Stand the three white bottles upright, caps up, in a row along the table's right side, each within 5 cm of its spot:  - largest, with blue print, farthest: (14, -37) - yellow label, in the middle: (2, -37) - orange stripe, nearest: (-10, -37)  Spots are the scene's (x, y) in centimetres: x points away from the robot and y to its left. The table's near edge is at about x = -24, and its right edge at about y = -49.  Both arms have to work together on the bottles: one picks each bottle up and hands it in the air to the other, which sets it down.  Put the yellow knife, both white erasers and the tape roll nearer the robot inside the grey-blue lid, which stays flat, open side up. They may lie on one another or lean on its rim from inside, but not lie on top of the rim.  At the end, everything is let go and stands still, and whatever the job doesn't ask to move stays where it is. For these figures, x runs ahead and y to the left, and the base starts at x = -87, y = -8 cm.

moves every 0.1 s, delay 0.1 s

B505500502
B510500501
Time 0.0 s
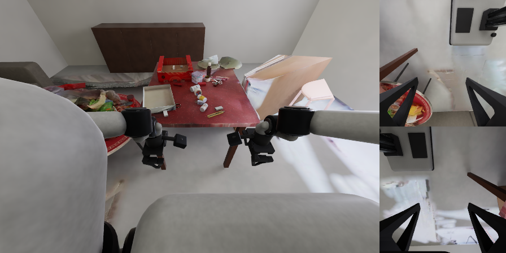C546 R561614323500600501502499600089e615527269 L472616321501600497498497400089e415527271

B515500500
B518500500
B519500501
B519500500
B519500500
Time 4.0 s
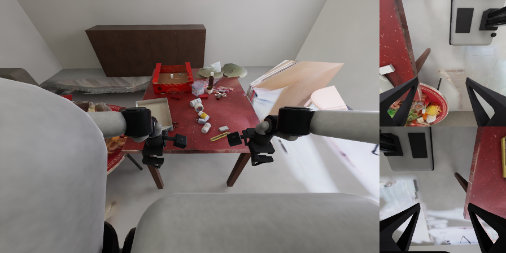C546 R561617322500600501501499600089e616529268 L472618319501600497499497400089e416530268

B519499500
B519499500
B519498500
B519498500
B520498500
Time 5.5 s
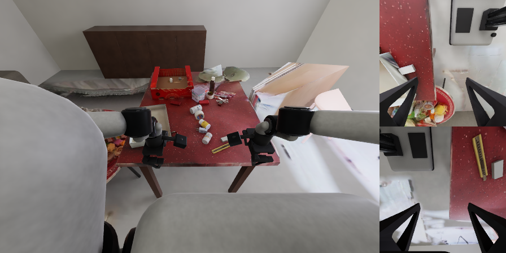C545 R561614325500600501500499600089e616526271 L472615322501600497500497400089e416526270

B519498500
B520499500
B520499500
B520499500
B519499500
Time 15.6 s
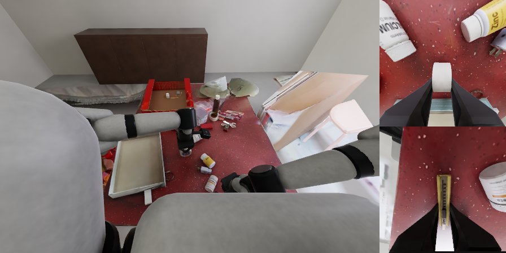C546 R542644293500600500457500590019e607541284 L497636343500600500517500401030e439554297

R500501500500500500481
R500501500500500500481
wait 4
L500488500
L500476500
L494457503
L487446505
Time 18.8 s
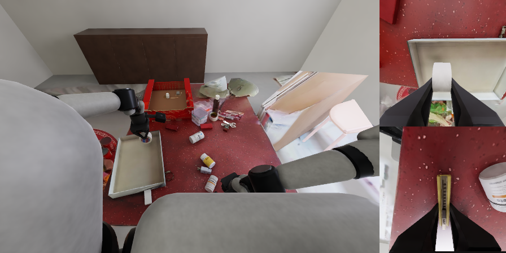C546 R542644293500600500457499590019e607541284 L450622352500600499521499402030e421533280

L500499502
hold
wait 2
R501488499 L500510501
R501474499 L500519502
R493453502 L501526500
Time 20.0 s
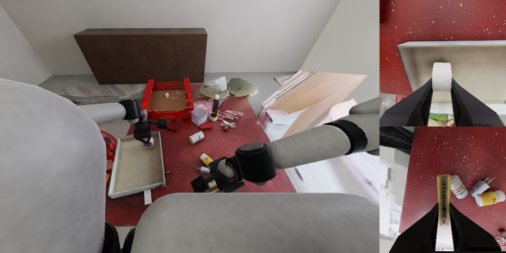C546 R523624299501600501458499591019e594538294 L450633353500600500520500402030e422539282

R425499512 L500500501500500500516
R424498510498497501490
R424497510498497501490 L499491499
R425496512 L498481499
R426495511 L485470494499504496500
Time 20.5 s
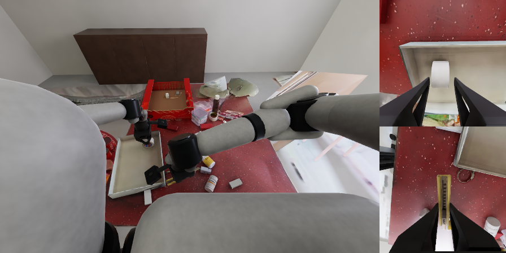C546 R491625307501600501457499590019e565548308 L450631354500600500520501402045e422538281

R425495510 L472466488498507492500
R428496508 L451472481498510487500
R432496507 L443479478498514482500
R444501505e448492485 L442488475498513482500
R453506505e455495484 L448495473497512483500
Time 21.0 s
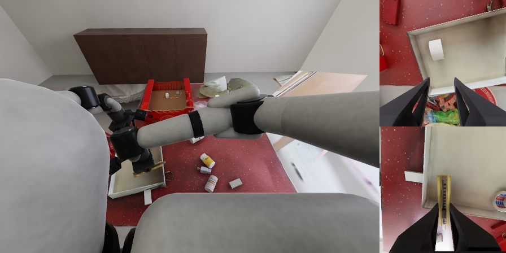C546 R459626314501600500458500591019e535548306 L435617349522598499498499400045e416528270

R471512500 L462496478498510485500
R486516497 L469496483499508488500
R495510498 L477498486499505493500
R498502502 L482499490499502496500
R497497500 L492500494
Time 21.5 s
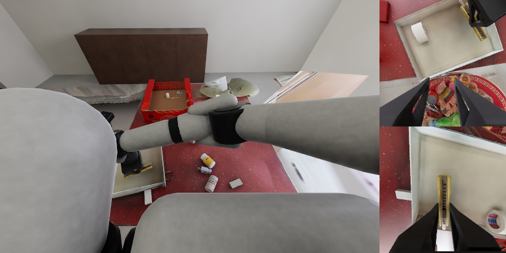C546 R450632315501600499458502591019e524550302 L418614342540591493483500401045e414530267

R496497500 L499500497
R497497501 L501500498
R497497500 L501500498
R498498501 L501501498
R498498501 L500501498
R497498501 L500501498
R497497501 L501500498
R498497501 L501500498
R498497501 L501500498
R498498501 L501500498
R498498501 L501500498
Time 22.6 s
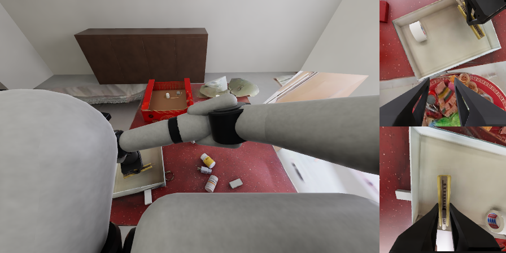C546 R449632315501600499457501590019e524550302 L416614341541591493483500401045e413530267

R498498501
R498498501
R497506500
R496516501
R498522499
R499522499
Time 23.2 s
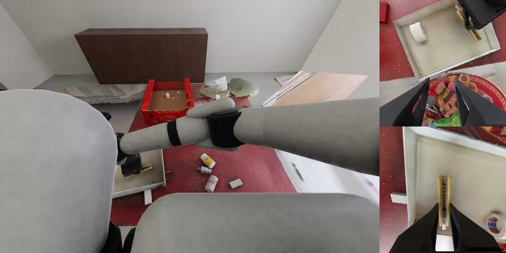C546 R449637316501600500457501590019e523552301 L417613341541591493483500401045e413530267

R498516498
R497512498
R497505499501499500517
R498501499501499500517
R498499500500499500516e502504500
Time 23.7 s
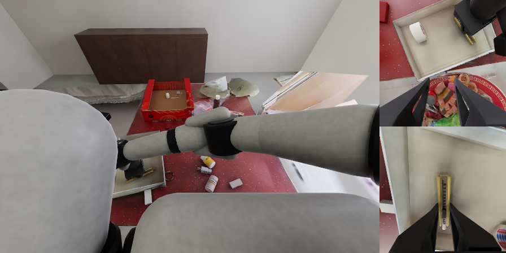C546 R448642315501600500457500590032e522556299 L416613341541591493483500401045e413530267

Re502504500
R501500497
R502500497
R502500497
R502500498
R501500498
R502500498
R502500498
R502500498
R502501497
R502500497
R502500498
R501500498
R501500498
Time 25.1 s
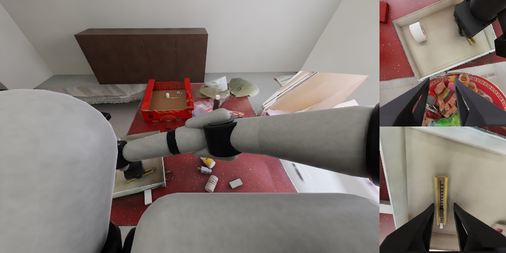C546 R448642316500600502455498589035e523555300 L416613341541591493483500401045e413530267

R502500498
R501500497
R502500498
R502488498
R502476498
R511460498499501500513
R521451498499501500513
R547464500500502498508
R567481501500503497500
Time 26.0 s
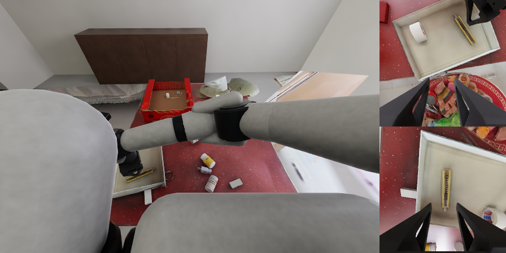C546 R451625313498600501455498589047e530549304 L416613341541591493483500401045e413530267

R579498499499504497500
R578502503500505498500
R575501499500504499500
R574500497500503499500
R576501497500503498500
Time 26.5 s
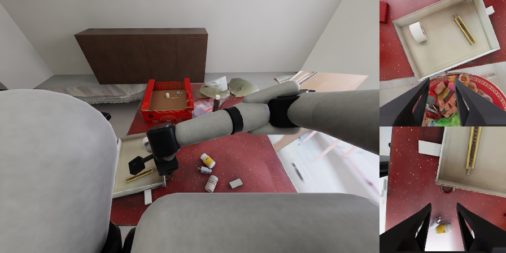C546 R484622311498600500458499591047e561546309 L416613341541591493483500401045e413530267

R576502497500503498500
R574500497500503499500
R573499497500503499500
R573499499501503499500
R573498499501503499500e549455452
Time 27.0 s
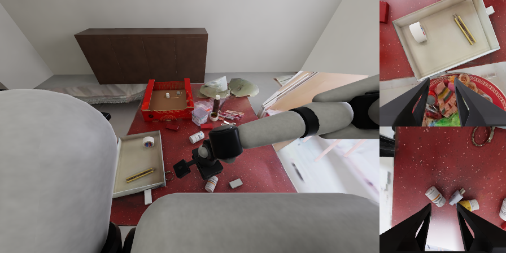C546 R520623308500600499461501592047e591537298 L416613341541591493483500401045e413530267

R568500498501503499500e539456451
R562501499501504499500
R546509499501503500500
R535517501
R518521501
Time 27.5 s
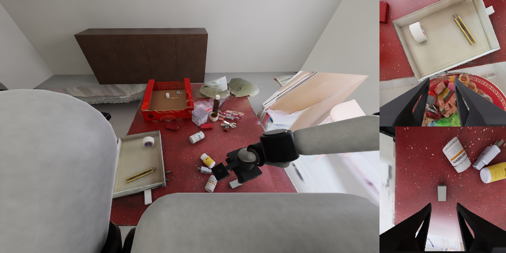C546 R547626306500600499464501593047e608522278 L416613341541591493483500401045e413530267

R508521499
R501512499
R499504499
Re497497503
hold
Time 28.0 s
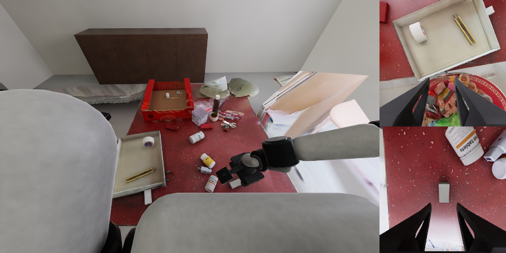C546 R551633306500600500464500593047e609525278 L416613341541591493483500401045e413530267

hold
R499498501
hold
hold
hold
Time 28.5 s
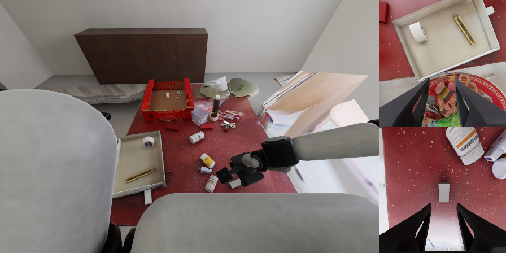C546 R551633306500600500464500593047e608525279 L416613341541591493483500401045e413530267

hold
R499509500500501500500
R499519499
R500526497
R501526498
R501519499
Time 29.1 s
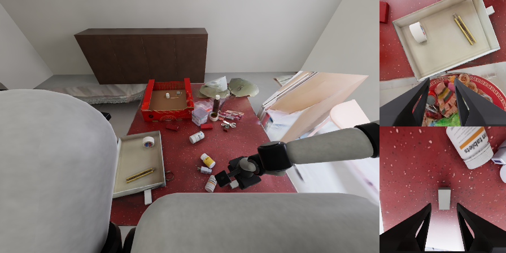C546 R551641306500600499465501594047e607529282 L416613341541591493483500401045e413530267

R500512501
R500506502
R501504503
R502503502501501499460
R502502503501501499460
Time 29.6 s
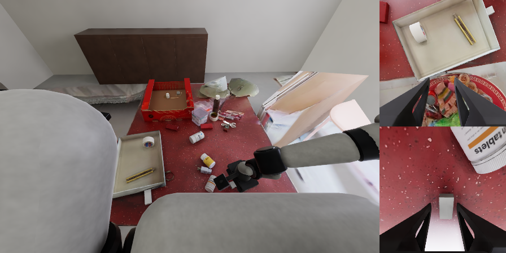C546 R550644305500600499465501594041e607533283 L416613341541591493483500401045e413530267

R501501502501500499465
R501501502501500499477
R501501502501500500477
R502501501501500500477
R502501501
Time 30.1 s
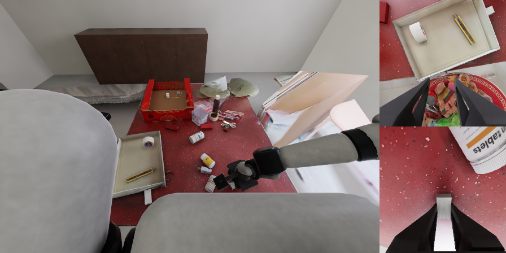C546 R550644306500600499465501594023e607533283 L416613341541591493483500401045e413530267

R503501501
R502500501
R502500501
R502501501
R502501501
R502501501
R502501500
R503501501
R502501501
R503500501
R503501500
R502501501
R502489501
R502477501
R498458503
R494448503
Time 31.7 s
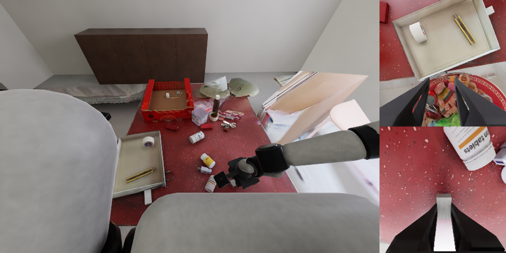C546 R549636307499600501464499593023e606530284 L416613341541591493483500401045e413530267

R472458509
R454472518
R436488516
R433499511497498500490
R434504513497499499490
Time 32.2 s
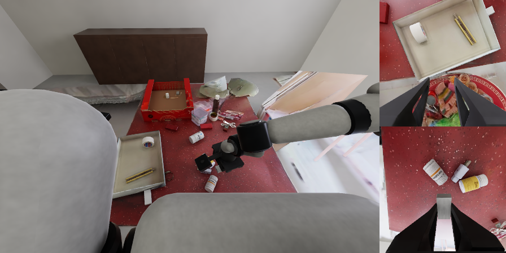C546 R530623314500600503465498594023e598528291 L416613341541591493483500401045e413530267

R433503513
R432502513
R433501513
R433501514
R433500514
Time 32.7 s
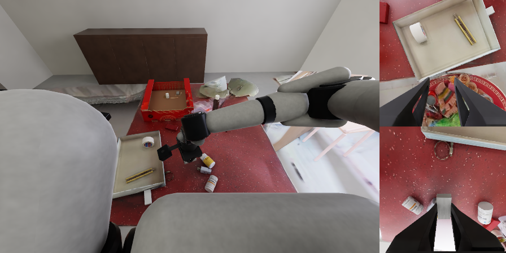C546 R499624324501600502465499594023e571539307 L416613341541591493483500401045e413530267

R433500514
R432499515
R436499512
R440499510
R452506507
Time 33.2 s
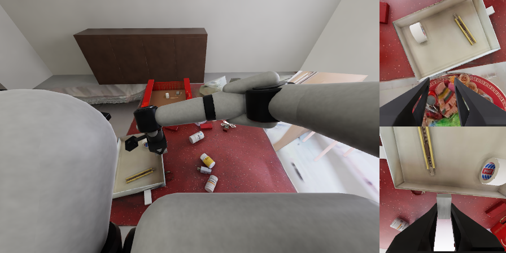C546 R468624333502600501466499594023e542542309 L416613341541591493483500401045e413530267

R462511505
R478517500
R490519498
R498513496
R501505499
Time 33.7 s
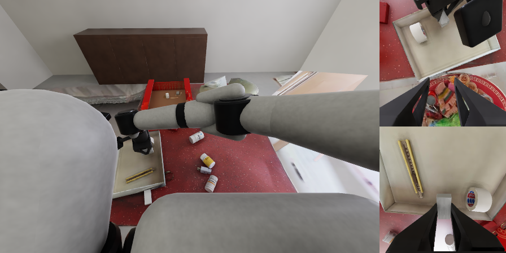C546 R455630336500600500465500594023e526546304 L416613341541591493483500401045e413530267

hold
hold
R501510501
R501520500500499500490
R501526499
R500525499
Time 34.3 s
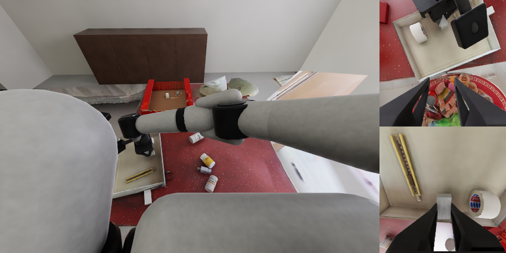C546 R456636336501600500465500594023e525549303 L416613341541591493483500401045e413530267

R498518499
R497513498
R497506499500500501517
R499503499500500500517e501506500
R500501500500500500516
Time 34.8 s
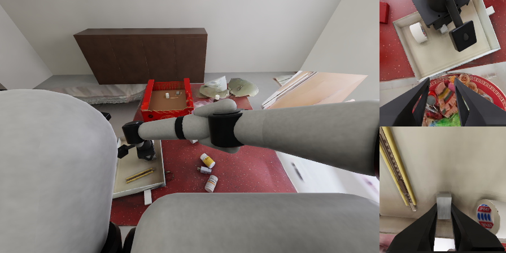C546 R455642336501600501464500593030e524553301 L416613341541591493483500401045e413530267

R501502498
R500501498
R501501498
R501501498
R502501498
R502501498
R501501498
R502501499
R502501499
R502501499
R502501499
R502501499
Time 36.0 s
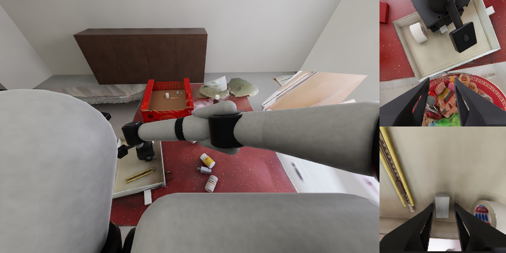C546 R454642336500600501464499593039e524554301 L416613341541591493483500401045e413530267

R502501499
hold
hold
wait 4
R500488500
R500475500
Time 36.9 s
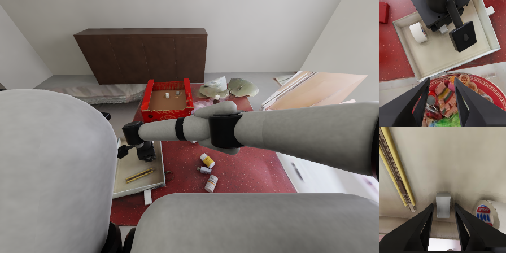C546 R455641336501600500464500593039e526553302 L416613341541591493483500401045e413530267

R511457502501501502500
R523447502500502504500
R551461507500503506500 L507502492503504502500
R571479511500505506500 L515504484505509503500
R584495511500507506500 L525506471507516506500
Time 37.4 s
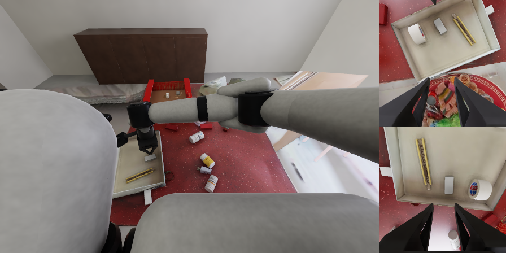C546 R464621333491600497464499593039e544545308 L419614339540591493479501402045e413528265

R582497510499507506500 L530504466510520508500
R577495507499506508500 L537503459511524508500
R575496504498505508500e582496473 L537504456510525509500
R576496503498505508500 L539505455509526510500
R578498503498505507500 L539505457509525509500
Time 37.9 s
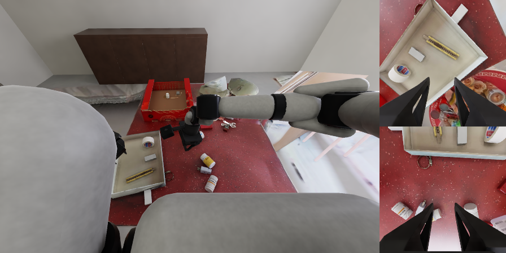C546 R505618335477597496474498596039e588542300 L439619316522597494438510423045e414517253

R578498501497505507500 L539504458508526509500
R576496501497505508500 L539505458507526510500
R572496500497505507500 L537508463506524509500
R568497498497505506500 L533511466505521507500
R555498498497504506500 L521518476503517507500
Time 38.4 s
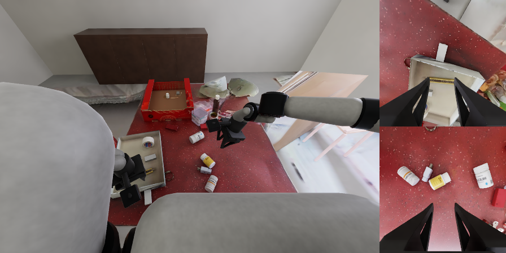C546 R537615336465594494479498598039e611533281 L458622297508600499411506455045e416513246

R547499498497503505500 L514524481501515506500
R536500500498502503500 L509524492501510504500
R527500499 L506521496500505501500
R513500499 L501512500
R504500500 L499505500
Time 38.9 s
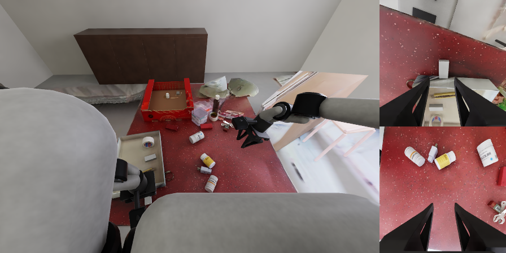C546 R555614335460591493482500598039e617527270 L463632291500600500404500472045e414519249

hold
hold
hold
hold
hold
hold
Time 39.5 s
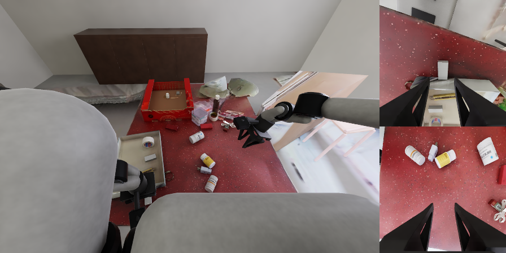C546 R556614336459591493482500598039e617527269 L463632291500600500404500472045e414520250

hold
L499510500
L499520500
L500525498
L503524497
L503518498
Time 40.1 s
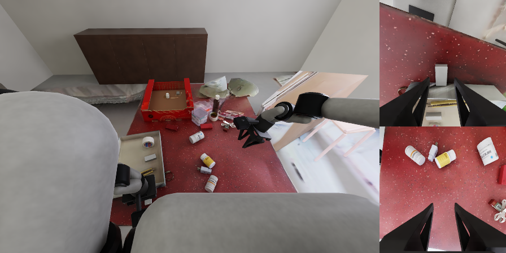C546 R556614336459591493482500598039e617527269 L462639291499600501404499472045e413524253

L502513498
L502507499
L501504500
L501502500500499500460e503498504
L500501500500499500460e503497503
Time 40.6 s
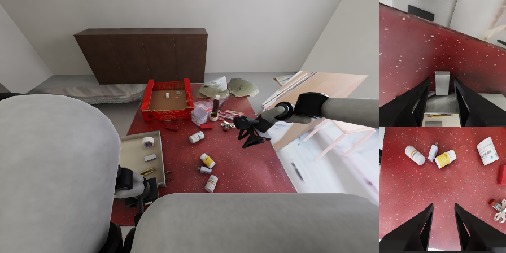C546 R556614336459591493482500598039e617527269 L462645290499600500404499472032e413528256

L500498505501500500468
L500495510502500500477
L500495508501500500477
L500497503500500500477
L500498502
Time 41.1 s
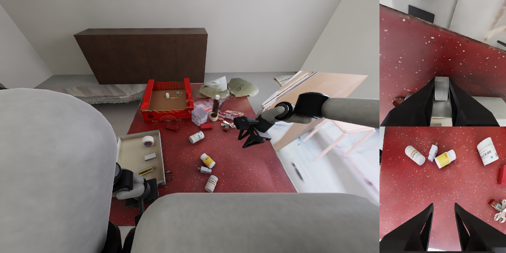C546 R556614336459591493482500598039e617527269 L462644290500600500404500471024e414528256

L500498502
L499498502
L499498502
L500498502
L500498502
L500498502
L500498502
L500498502
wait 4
L500488500
L500475500
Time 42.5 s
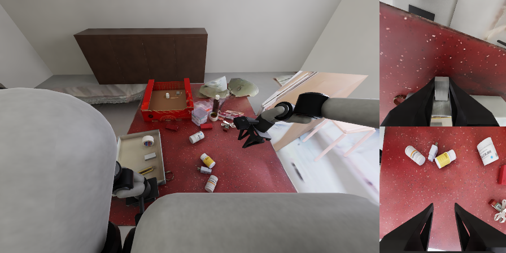C546 R556614336459591493482500598039e617527269 L463643291500600500404500472024e414526255

L495457506
L488447511
L475459534
L465478550
L458495558
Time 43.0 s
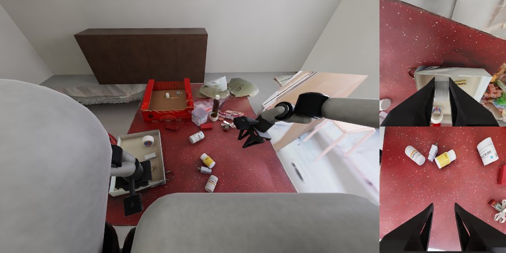C546 R556614336459591493482500598039e617527269 L458624300500600501404500472024e415516249

L465500555
L469503553
L473505548
L481512537e504518530
L485517531e505519528
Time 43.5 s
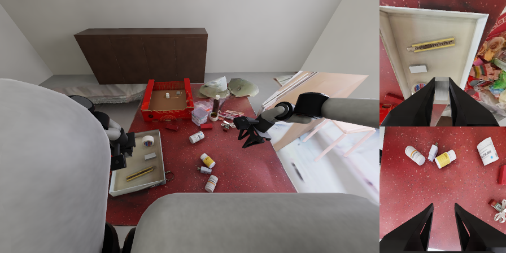C546 R556614336459591493482500598039e617527269 L438622328498600501404498471024e415523262

L493520516
L499521509
L501517499
L501510497
L499503499
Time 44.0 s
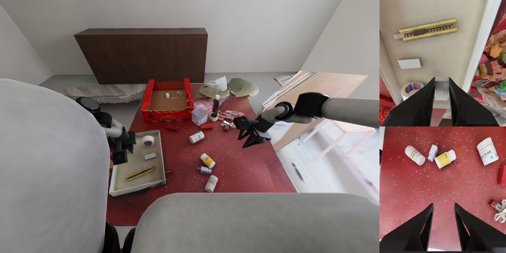C546 R556614336459591493482500598039e617527269 L436630334499600500404499472024e416529270

L498502500
L498502500
L498502500
L498502500
L498502500
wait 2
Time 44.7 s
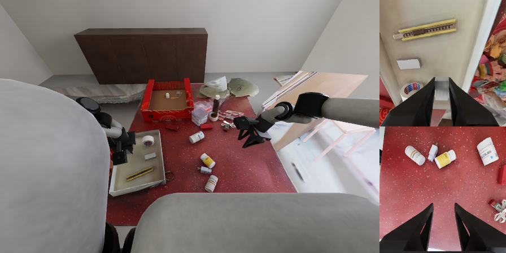C546 R556614336459591493482500598039e617527269 L435630334499600500404499472023e416530270

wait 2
L501510500
L501520499
L501526497
L502526497
L501520499
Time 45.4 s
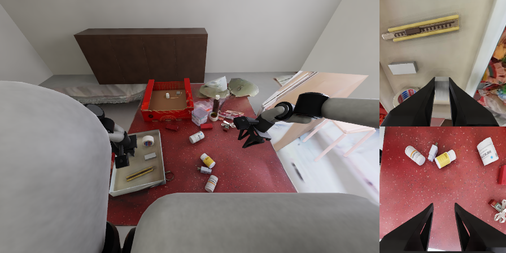C546 R556614336459591493482500598039e617527269 L435638334499600500404499472023e416533272

L502515500
L501507501500500499518
L500502501500500500518
L500500500500501500516
hold
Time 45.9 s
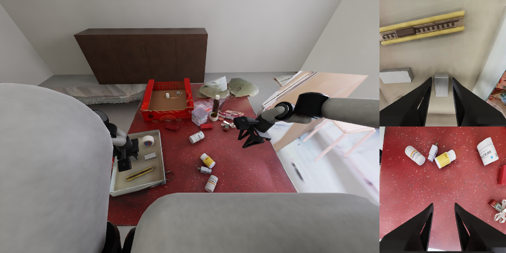C546 R556614336459591493482500598039e617527269 L435642334499600500404499472038e417536273

hold
hold
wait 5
L500487500
L500474500
L510456506502507499526
